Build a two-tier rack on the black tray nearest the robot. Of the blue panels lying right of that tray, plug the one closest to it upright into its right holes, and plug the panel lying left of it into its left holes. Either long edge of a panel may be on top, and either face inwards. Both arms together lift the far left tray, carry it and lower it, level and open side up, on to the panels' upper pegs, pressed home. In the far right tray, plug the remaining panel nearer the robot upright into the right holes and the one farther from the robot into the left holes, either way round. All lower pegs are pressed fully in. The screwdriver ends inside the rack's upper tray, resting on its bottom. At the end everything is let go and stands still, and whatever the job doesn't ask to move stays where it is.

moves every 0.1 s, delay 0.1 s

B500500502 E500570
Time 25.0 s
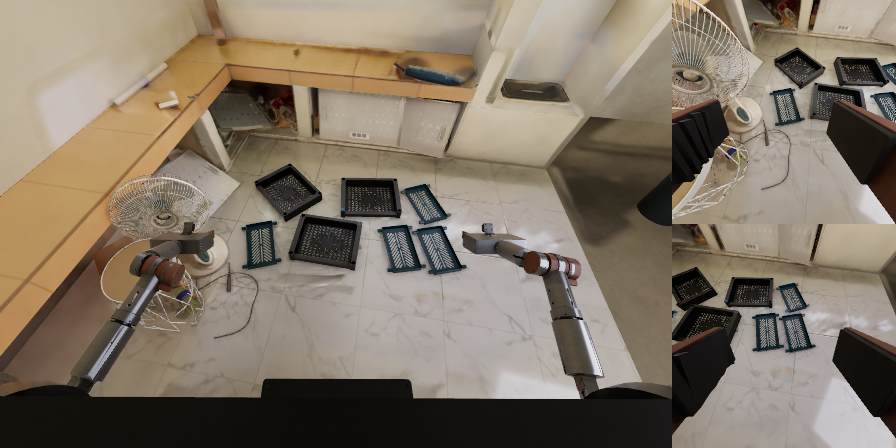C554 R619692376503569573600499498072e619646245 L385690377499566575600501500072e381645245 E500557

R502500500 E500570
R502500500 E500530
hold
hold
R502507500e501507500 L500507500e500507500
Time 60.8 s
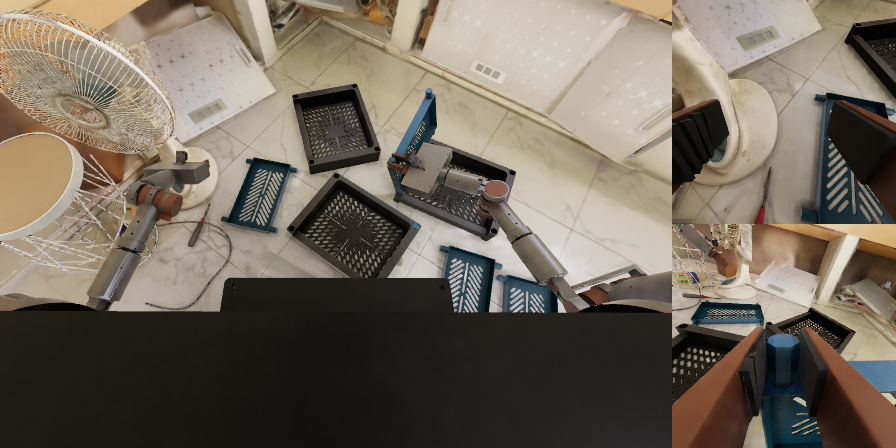C569 R539676369421532552550484585020e623643259 L383691376498567575600501501072e379645244 E500568

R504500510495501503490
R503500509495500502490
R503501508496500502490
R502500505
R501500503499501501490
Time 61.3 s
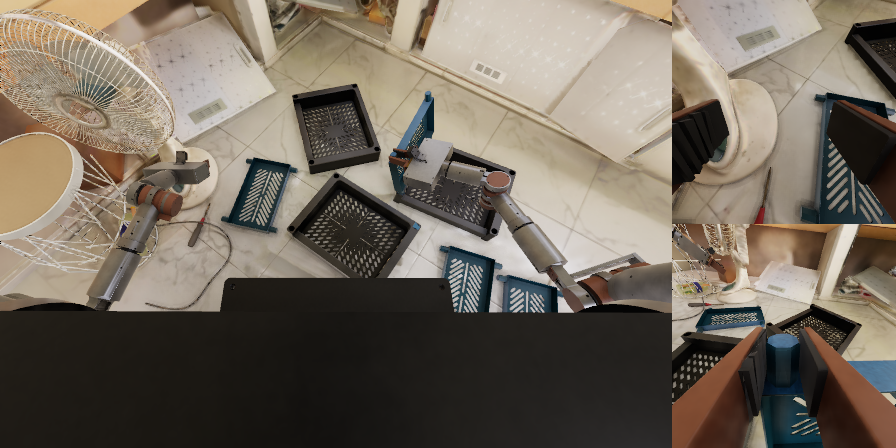C569 R541677373420532550550492586020e623642263 L383691376498567575600501501072e379645244 E500568

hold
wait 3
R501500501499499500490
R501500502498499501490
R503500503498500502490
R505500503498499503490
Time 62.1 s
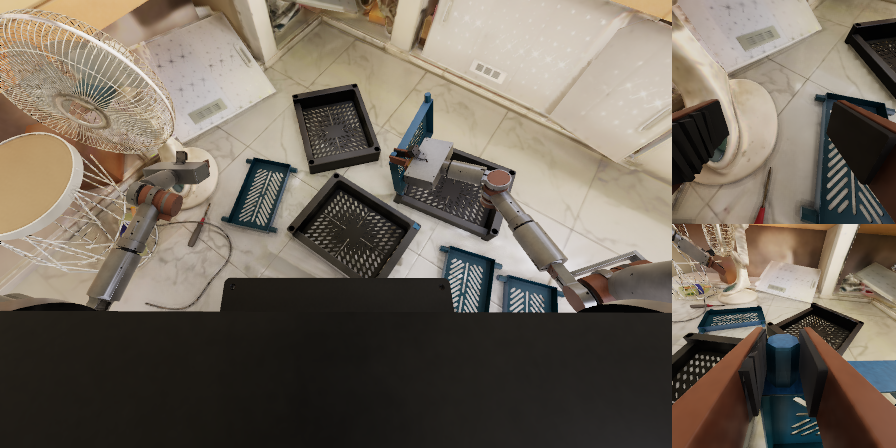C569 R541677373419532549550495586020e623642265 L383691376498567575600501501072e379645244 E500568

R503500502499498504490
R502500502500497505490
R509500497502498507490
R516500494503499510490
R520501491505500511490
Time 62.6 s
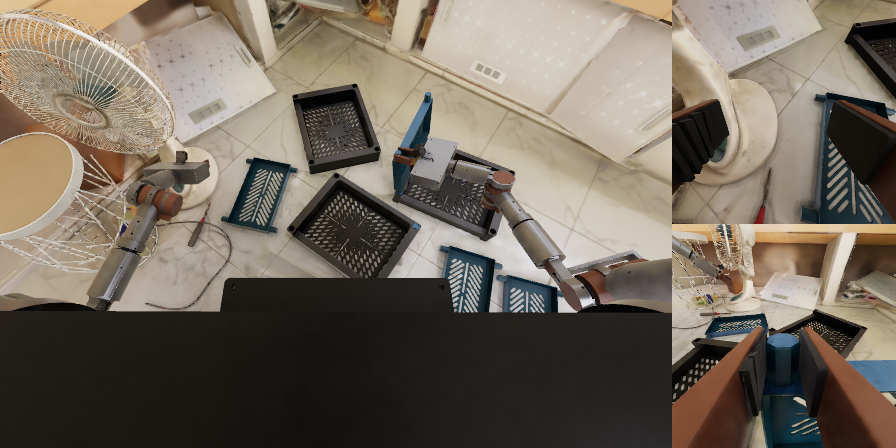C569 R546676373414521546547498588020e621642266 L383691376498567575600501501072e379645244 E500568

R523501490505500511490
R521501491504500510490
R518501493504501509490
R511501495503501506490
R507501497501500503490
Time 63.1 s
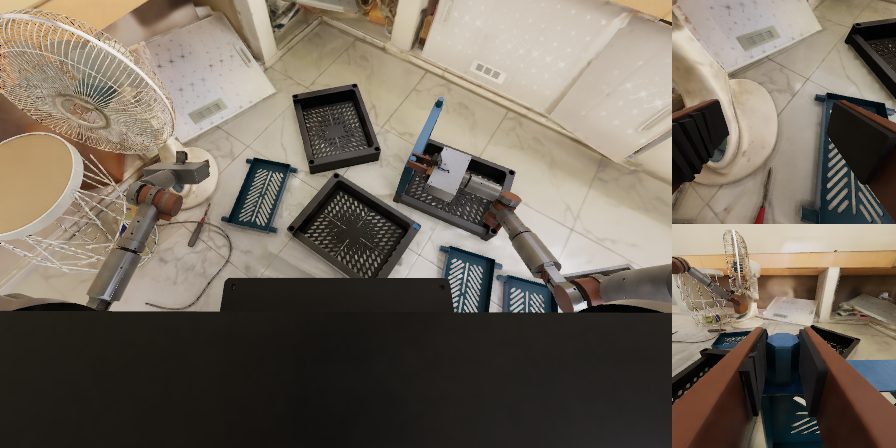C569 R555677369412503548548499588020e619643263 L383691376498567575600501501072e379645244 E500568

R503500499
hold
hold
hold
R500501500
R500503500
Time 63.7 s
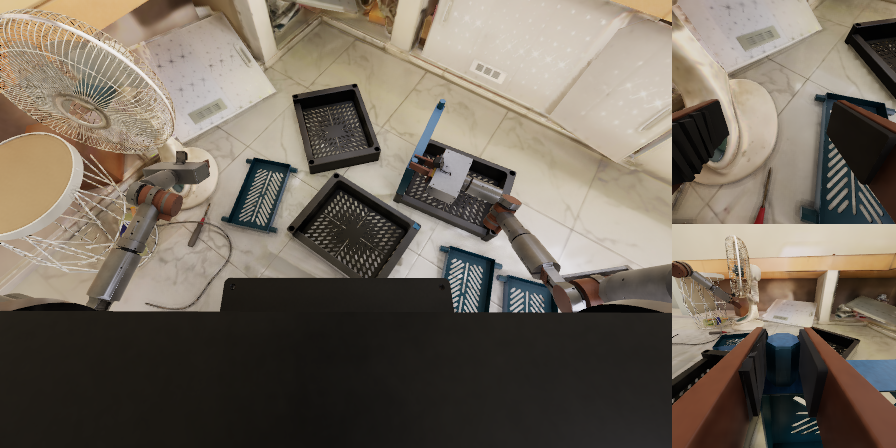C569 R556677368412502548548499588020e618643264 L383691376498567575600501501072e379645244 E500568

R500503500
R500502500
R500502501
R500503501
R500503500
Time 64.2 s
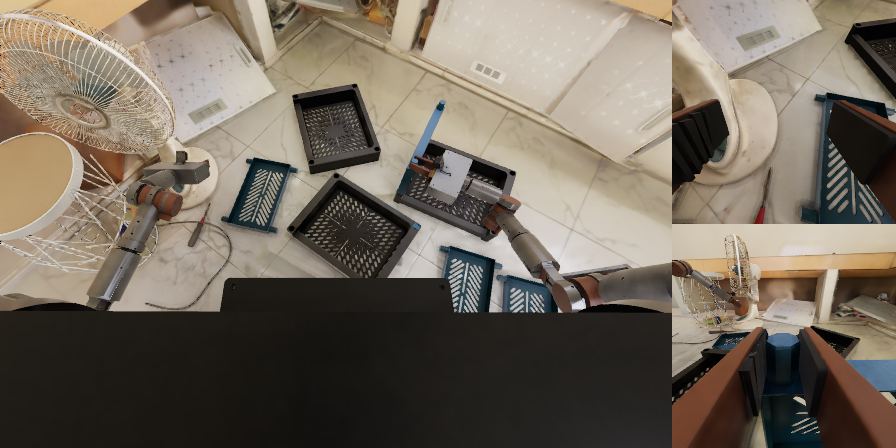C569 R556678368412502548548499588020e618643264 L383691376498567575600501501072e379645244 E500568

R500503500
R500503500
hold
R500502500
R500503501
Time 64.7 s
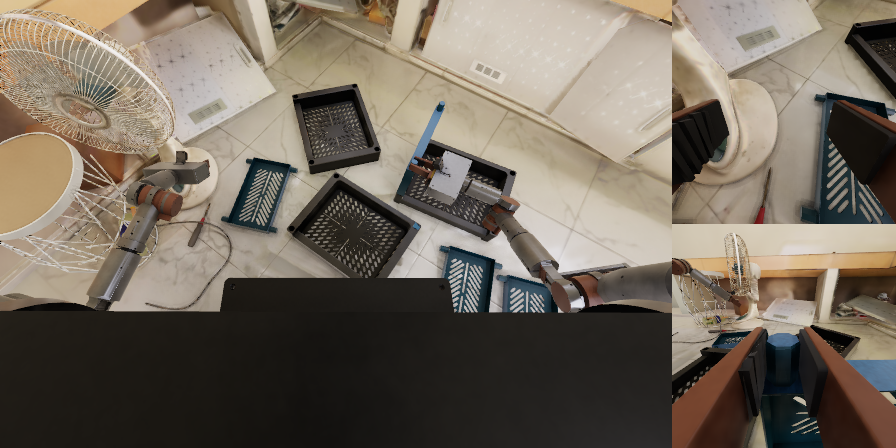C569 R556679368412502548548499588020e618643265 L383691376498567575600501501072e379645244 E500568

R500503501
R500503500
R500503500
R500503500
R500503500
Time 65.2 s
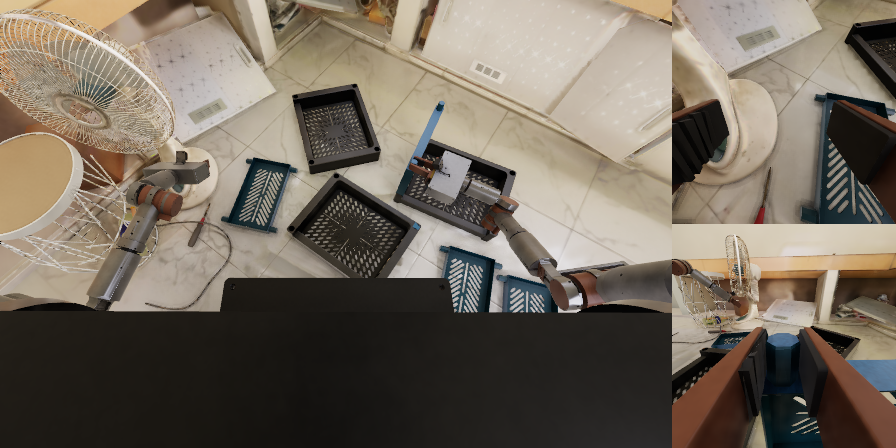C569 R556679369412501547547499588020e617643266 L383691376498567575600501501072e379645244 E500568

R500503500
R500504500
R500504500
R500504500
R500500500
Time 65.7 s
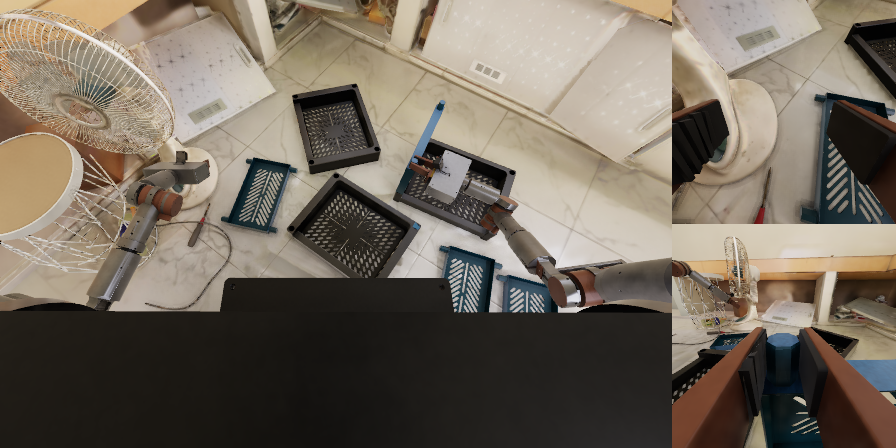C569 R557679369412500548548499588020e616642267 L383691376499567575600501501072e379645244 E500568

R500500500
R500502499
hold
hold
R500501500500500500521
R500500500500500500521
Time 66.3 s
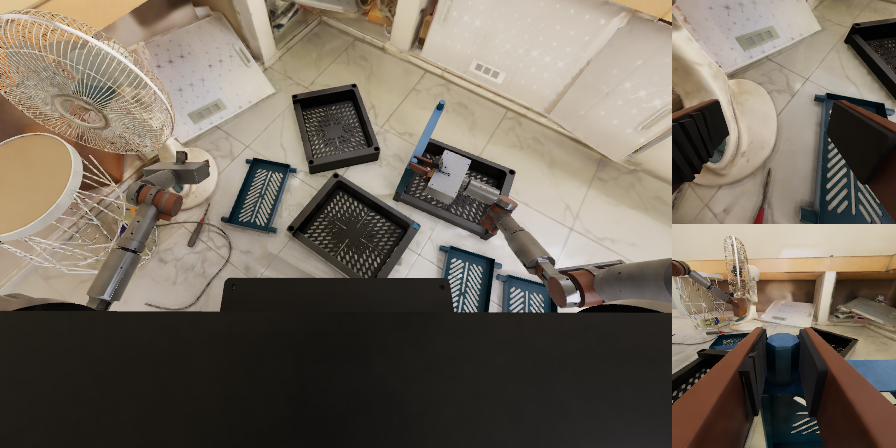C569 R556679370412500548548498588027e616642267 L383691376498567575600501501072e379645244 E500568

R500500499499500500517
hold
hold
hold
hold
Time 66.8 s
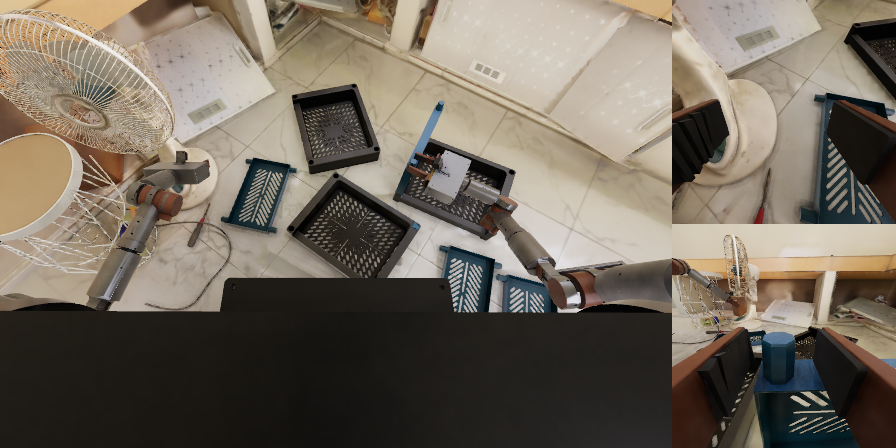C569 R556679369412501548548498588043e617643266 L383691376498567575600501501072e379645244 E500568

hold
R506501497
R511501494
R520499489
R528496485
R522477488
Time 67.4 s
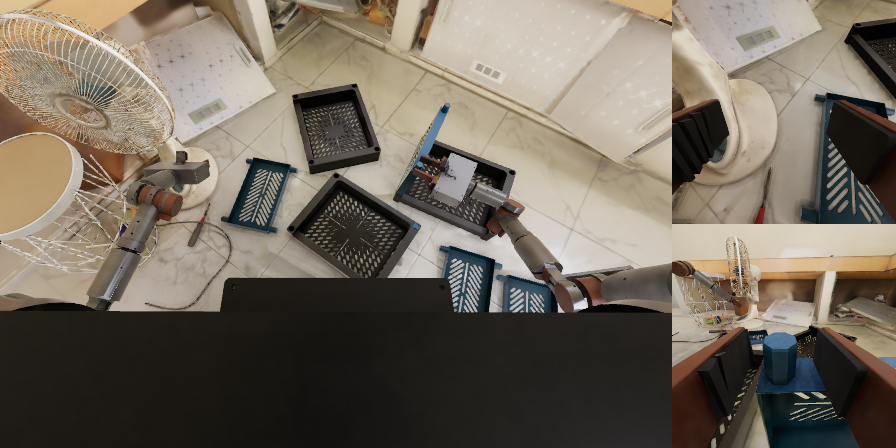C569 R563679365412501547547499588043e621643262 L383691376498567575600501501072e379645244 E500568

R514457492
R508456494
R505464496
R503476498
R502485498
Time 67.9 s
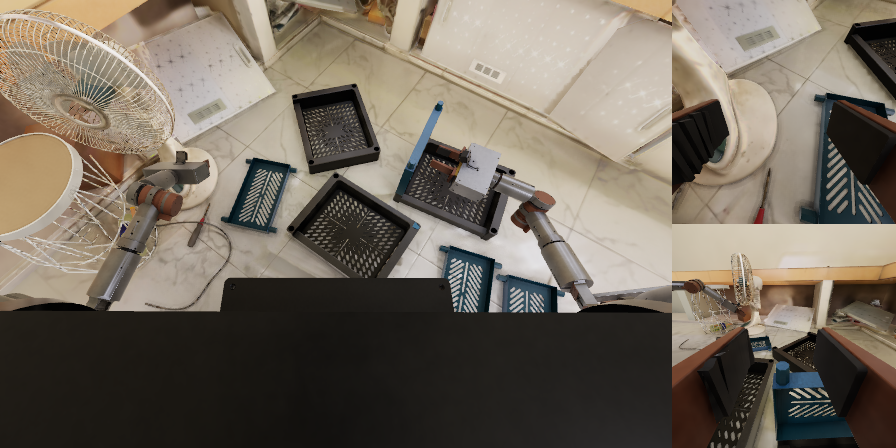C569 R567659362412501547547499588043e630643253 L383691376498567575600501501072e379645244 E500568

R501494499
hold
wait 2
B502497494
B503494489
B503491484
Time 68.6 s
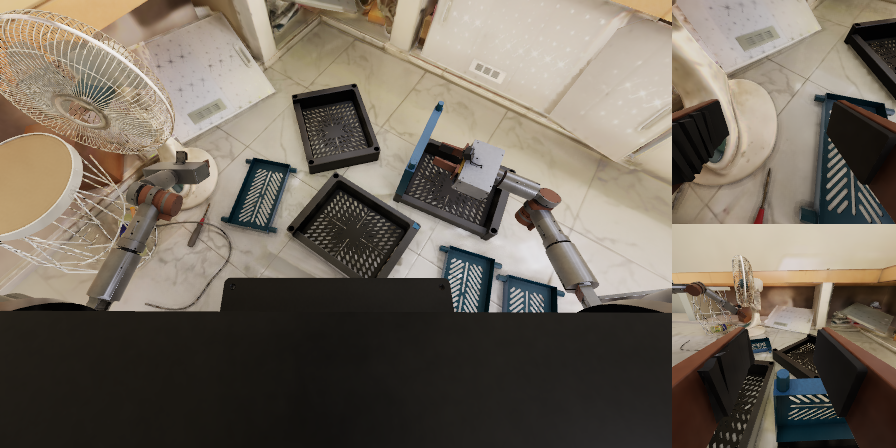C569 R568658362412501548548499588043e632642251 L383691376499567575600501501072e380645245 E500568

B504489482
B503488481
B504488481
B504488480
B504489480
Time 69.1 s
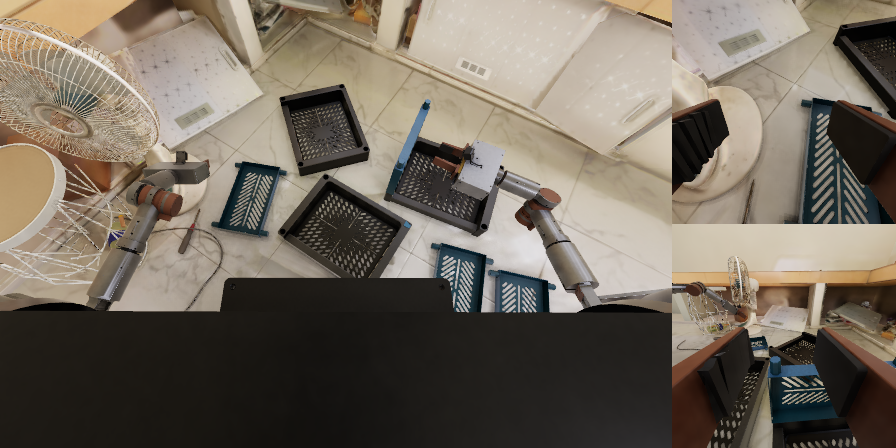C567 R569653368412501548548499588043e632638258 L384686383499567575600501500072e380641251 E500568

B504489480
B504489480
B504488480
B503491486
B502494491
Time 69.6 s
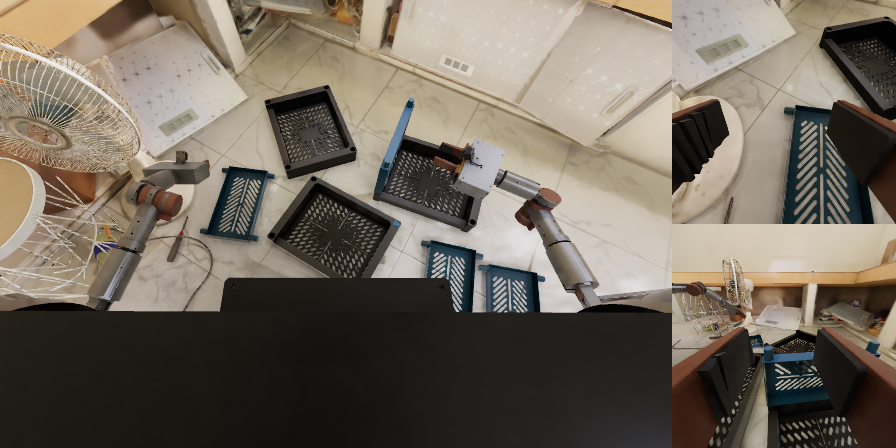C569 R571652361412501548548499588043e633636251 L386685377499567575600501500072e381639244 E500568

hold
hold
hold
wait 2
R507509496500500498500e503500497
R525531484497500490500e515497486
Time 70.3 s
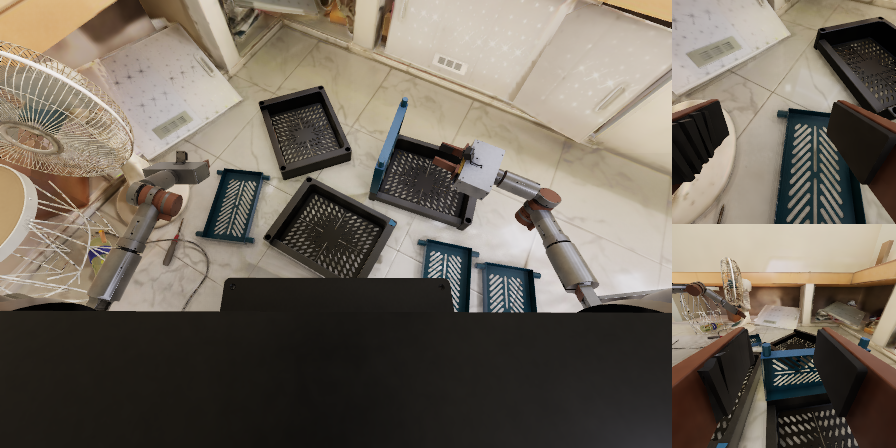C568 R573652366412502548548499588043e639635253 L387684381499567575600501501072e383639249 E500568

R550557466493499479500e530492473
R575576447490498471500e542486462
R597584431487496465500e549478455
R614581417485494460500e553469454
R625567411484492459500e554462457
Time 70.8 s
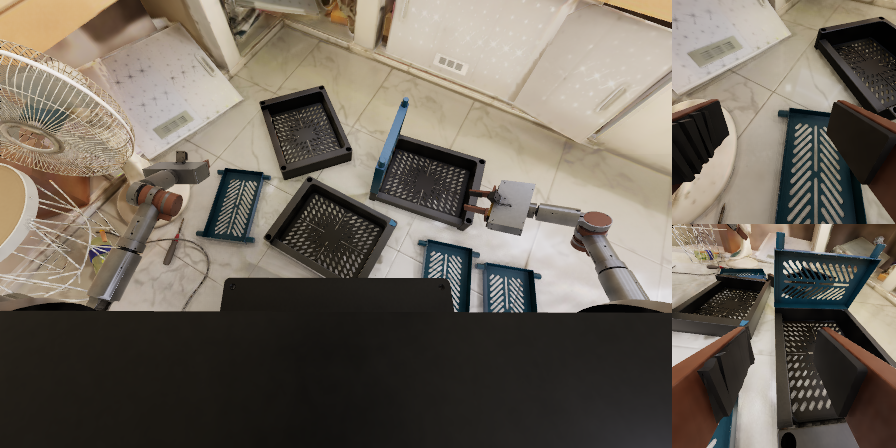C568 R615690337427557538540491591044e656626238 L387684381499567575600501500072e383639249 E500568

R628549410483490460500e550457463
R621530417483490463500e544457472
R605513432485490468500e536461480
R580502451489492477500e526469488
R548498472493495486500e515481494
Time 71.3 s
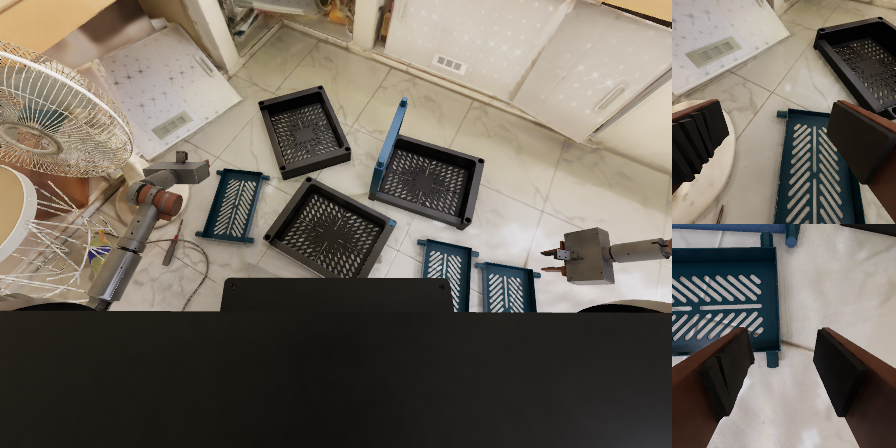C568 R672704299471595507519498598044e676608224 L387684381499567575600501500072e383639249 E500568

R518499488497498495500e506493498
R503499498
hold
hold
hold
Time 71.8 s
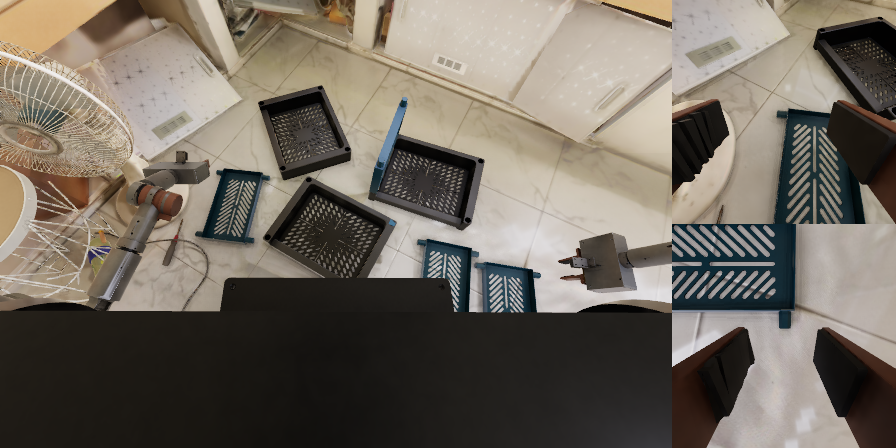C568 R676704296475597504518500598044e679606224 L387684381499567575600501500072e383639249 E500568

R500508500
R499516501
R497528502
R496538502
R496535502
R496529503
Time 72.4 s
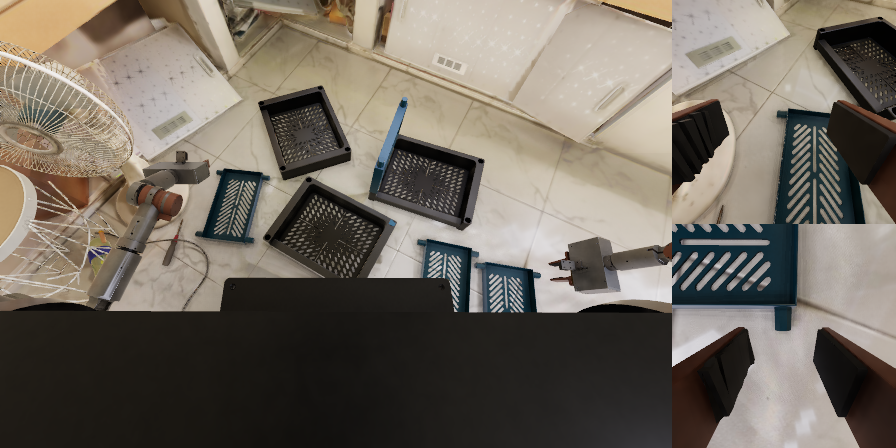C568 R676718297476597504517500598044e675611228 L387684381499567575600501500072e383639249 E500568

R496523503
R496518502
R497515501
R497514501
R496510502
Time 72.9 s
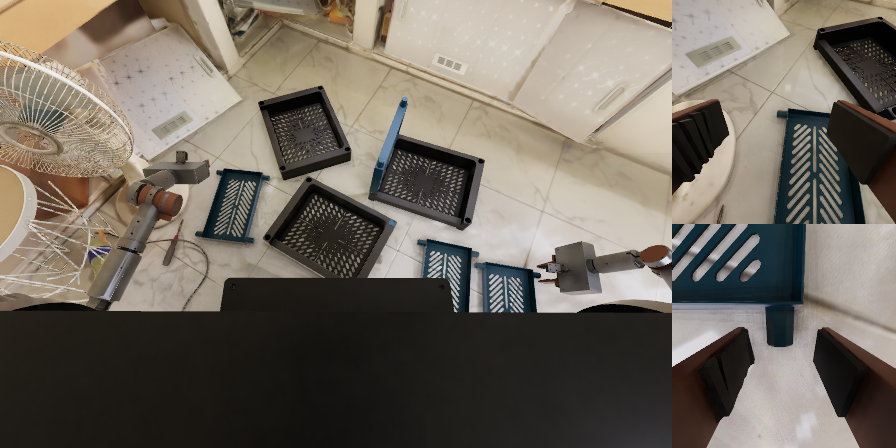C568 R675727297476597504518500598044e671616232 L387684381499567575600501500072e383639249 E500568

R496507502
R497504501
R498502500
hold
hold
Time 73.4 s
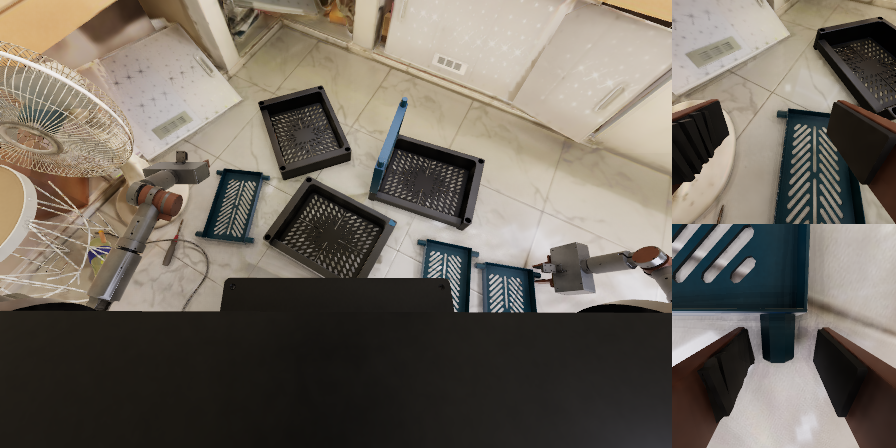C568 R674729298476597504518500598044e669617233 L387684381499567575600501500072e383639249 E500568

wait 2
R500501500500500499460
R500500500500500499460
R499500500500500500476
R500501500500500500481
R500501500500499500481
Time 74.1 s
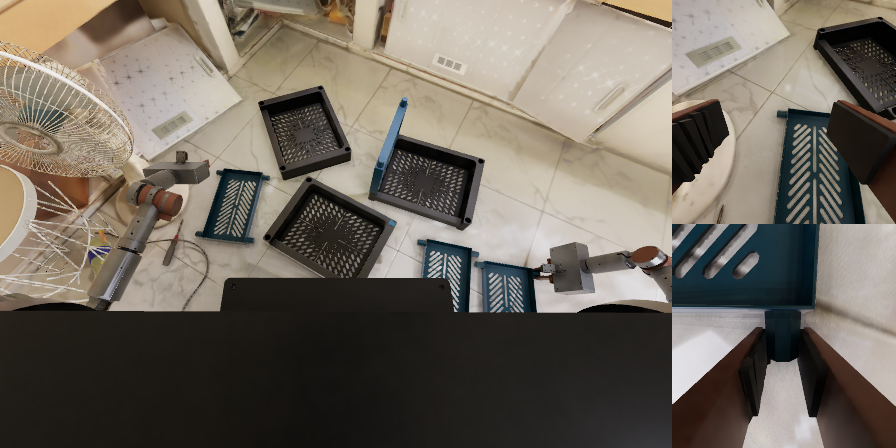C568 R674730298476597504517500599020e669617233 L387684381499567575600501500072e383639249 E500568

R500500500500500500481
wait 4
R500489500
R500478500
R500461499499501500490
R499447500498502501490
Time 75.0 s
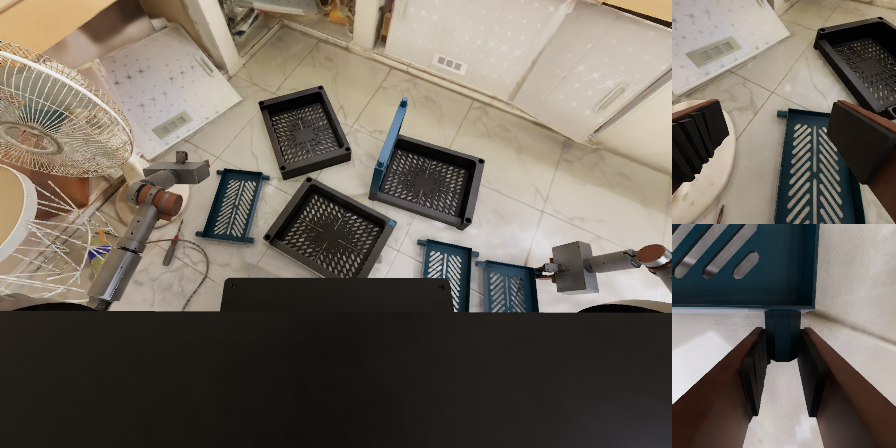C568 R672720298475597504519501598020e672614231 L387684381499567575600501500072e383639249 E500568

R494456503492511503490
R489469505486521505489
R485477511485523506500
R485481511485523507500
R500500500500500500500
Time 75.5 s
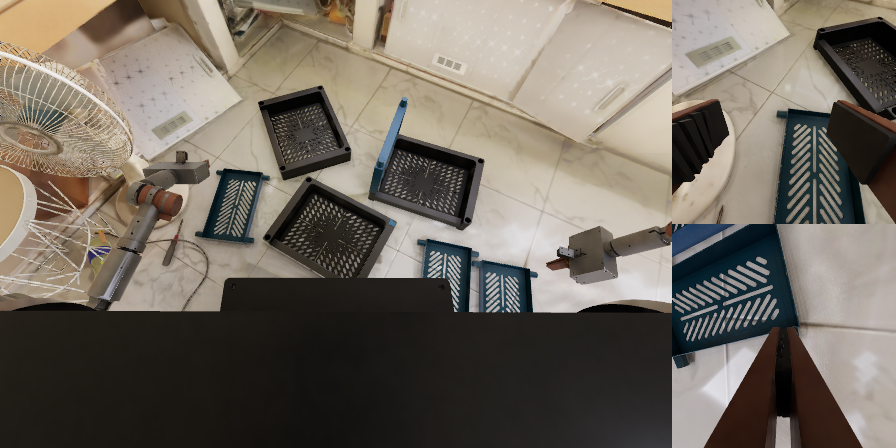C568 R666703301465593492549526583000e678609233 L387684381499567575600501501072e383639249 E500568

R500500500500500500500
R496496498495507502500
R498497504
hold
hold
